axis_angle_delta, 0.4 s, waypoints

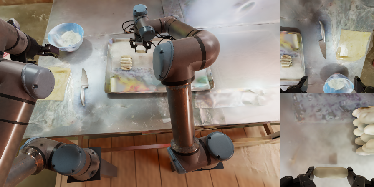R 688 -39 45, 0 0 -100, 21 98 0, 66. L 373 371 405, 46 2 -89, 1 100 3, 87. Camera -108 19 927, 47 -3 -88, -8 -100 -1

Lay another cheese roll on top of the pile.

right position: -4.3 8.1 6.4; rotation: 0.00 -0.02 1.00 5.7; gripper: 2.7
left gripper: 8.7
